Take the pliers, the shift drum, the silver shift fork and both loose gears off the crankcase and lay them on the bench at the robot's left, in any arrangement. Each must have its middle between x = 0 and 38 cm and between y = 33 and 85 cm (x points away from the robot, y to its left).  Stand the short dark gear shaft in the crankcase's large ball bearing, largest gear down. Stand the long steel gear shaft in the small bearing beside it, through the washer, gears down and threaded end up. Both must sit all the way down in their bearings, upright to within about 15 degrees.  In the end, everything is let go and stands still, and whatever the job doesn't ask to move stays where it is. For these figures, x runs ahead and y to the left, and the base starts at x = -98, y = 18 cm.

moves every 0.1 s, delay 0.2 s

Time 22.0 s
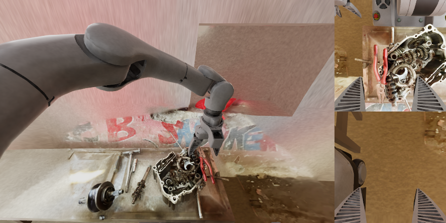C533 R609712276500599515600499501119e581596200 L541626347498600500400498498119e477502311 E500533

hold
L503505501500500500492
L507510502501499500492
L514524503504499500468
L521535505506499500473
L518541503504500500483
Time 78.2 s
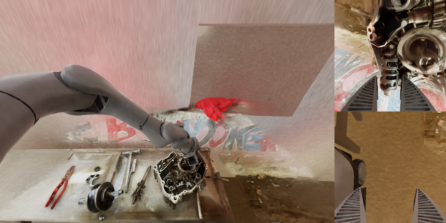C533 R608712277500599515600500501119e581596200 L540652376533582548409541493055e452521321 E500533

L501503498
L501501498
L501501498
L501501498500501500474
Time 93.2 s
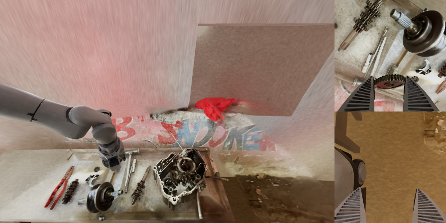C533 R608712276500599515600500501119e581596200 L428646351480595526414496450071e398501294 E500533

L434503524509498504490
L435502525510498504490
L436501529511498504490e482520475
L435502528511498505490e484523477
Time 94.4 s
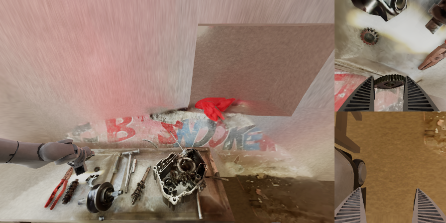C533 R608712276500599515600500501119e581596200 L370670374467580550416500445070e388526289 E500533

L499506503
L499500504
L499497506501500501524
L499497506502500501524
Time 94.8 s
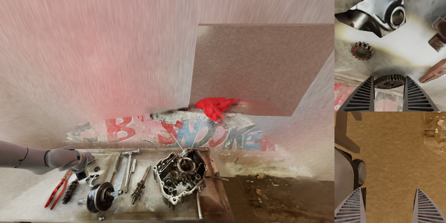C533 R608712276500599515600500501119e581596200 L370677373467580549416498446070e390531292 E500533

L499497505501500500517
L499498503
L499498503
hold
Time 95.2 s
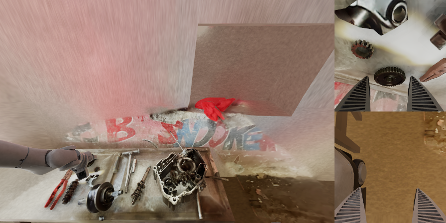C533 R608712276500599515600500501119e581596200 L369677374466580550416498446092e391531292 E500533

hold
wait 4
L501494499500501500500
L502488497499503501500
L506474493498506501500
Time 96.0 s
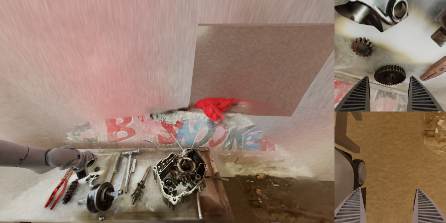C533 R608712276500599515600500501119e581596200 L369676374466580550416499446093e390530292 E500533

L511461493497508501500
L523447495495515502500
L535439497493521503500
L547441501492523503500e485480456
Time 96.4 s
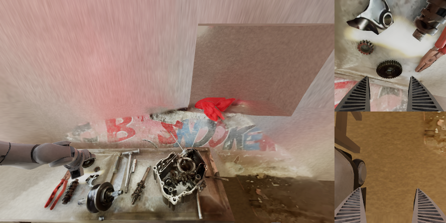C533 R608712276500599515600500501119e581596200 L372666369470582549410493456093e385523283 E500533

L555445504493524503500e491486470
L560471489491523503496
L566481489491523504500
L568491488491522504494
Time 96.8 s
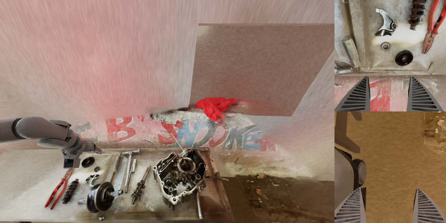C533 R608712277500599515600500501119e581596200 L392647367482587546402486489092e381513271 E500533

L568500485491521504500e521481537
L568504482490521504495e526486540
L567508477489521505500
L567507479490521505495
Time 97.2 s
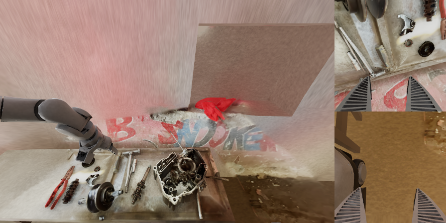C533 R608712276500599515600500501119e581596200 L420641364492591540404482520085e389503282 E500533

L567506481491522505500
L568505481491522504494
L567505482491521504500
L566505483491521505495
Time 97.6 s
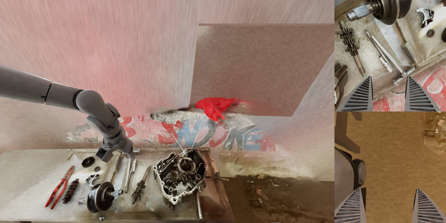C533 R608712276500599515600500501119e581596200 L448641358497595530415482549078e405497299 E500533

L566505483491521505500
L566505483491521505494e561507525
L565504483491521505500e562512520
L564506480490520505495
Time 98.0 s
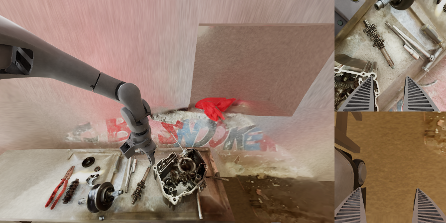C533 R608712276500599515600500501119e581596200 L476641353500598519434485573071e428495311 E500533

L565505483491521505500
L566507484492521505494
L565509483492520505500
L556513484494512503500
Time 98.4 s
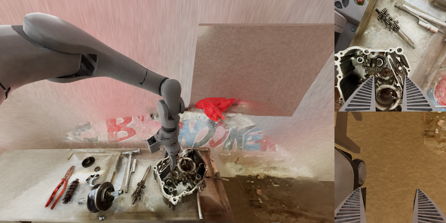C533 R608712276500599515600500501119e581596200 L504641348498600507458493590063e454499316 E500533

L548516485498505501500
L531514491e535512488
L520510493e525507490
L512504499
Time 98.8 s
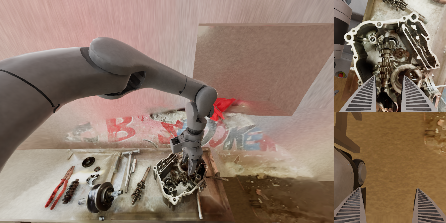C533 R608712276500599515600500501119e581596200 L524645343496600501471498596060e476507313 E500533

L506502499
L502502499
L502502499
L502502499
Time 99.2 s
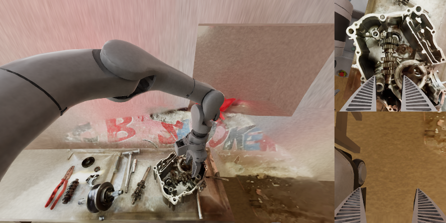C533 R608712276500599515600500501119e581596200 L528647342495600501472497596060e482508311 E500533

L502502500
hold
hold
hold
hold
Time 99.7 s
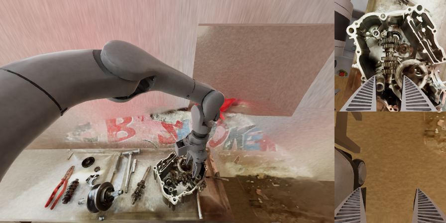C533 R608712276500599515600500501119e581596200 L528647342496600501472498596060e482509311 E500533

L499505499500501500500
L498509498500502501500
L496519497499503501500
L497527497
L499525497
L500519498
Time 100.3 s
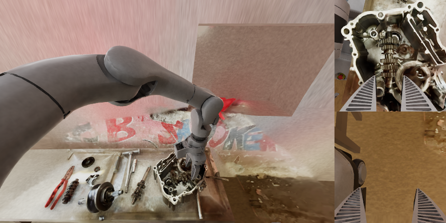C533 R608712276500599515600500501119e581596200 L527652342495600501475498597060e483512311 E500533

L500513500
L500511500
L500506500
hold
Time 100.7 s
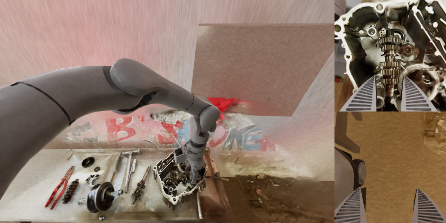C533 R608712276500599515600500501119e581596200 L527660341495600500475498597060e483517311 E500533

hold
hold
L500500501501500500460
L500500501501500500460
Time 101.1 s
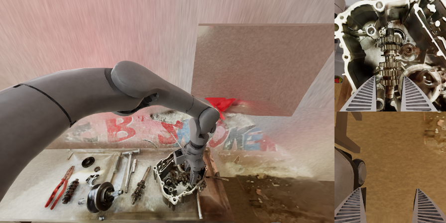C533 R608712276500599515600500501119e581596200 L527661341495600500475498597060e484518311 E500533

L501500499500500500460
L501499499499500500461
L500499499499500500461
L499500502
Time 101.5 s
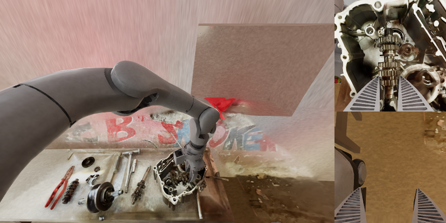C533 R608712276500599515600500501119e581596200 L527661341495600501475498597040e484518312 E500533

L499500502
hold
hold
hold
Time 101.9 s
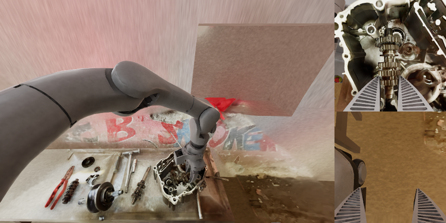C533 R608712276500599515600500501119e581596200 L527661341495600501475498597040e484518311 E500533

hold
hold
L498494499500500500505
L497489499
L494479499501500499500
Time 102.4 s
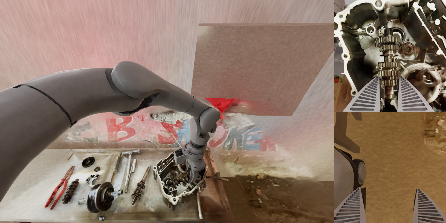C533 R608712276500599515600500501119e581596200 L527660341495600501475498597040e483517312 E500533

L491471500501500498500
L487470502503496488500
L486471505506493480500
L480471506508487475500
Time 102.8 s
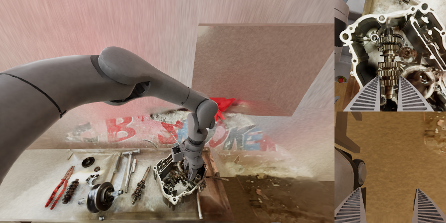C533 R609712276500599515600500501119e581596200 L524653340498600502476498597041e474510313 E500533

L479471508509482474500
L476475506510479475500
L477477505511478476500e396524470
L476479499512477477500e406536461
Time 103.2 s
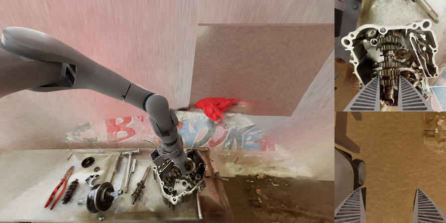C533 R608712276500599515600500501119e581596200 L515644342527595517458496591040e434504315 E500533

L475482494512477478500
L480485490511481482500
L483488491510483485500
L488492492506488489500
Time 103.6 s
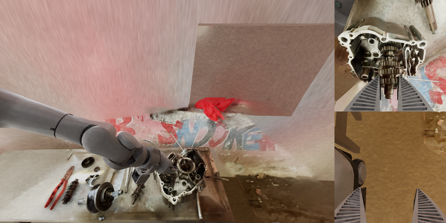C533 R608712276500599515600500501119e581596200 L505637341544578544433495574040e400517301 E500533

L492495493503492493500
L497496499502496496500
L500497500
L502497501
